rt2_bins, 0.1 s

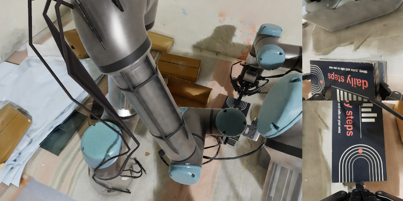R 611 147 43, -12 -3 -99, -21 98 -1, 1. L 438 103 44, 61 12 -78, -76 -17 -62, 88. Camera -117 -1 702, 49 47 -73, 69 -72 0

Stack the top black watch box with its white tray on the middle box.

0 128 128 128 128 128 128 255 127 128 128 128 128 128 1
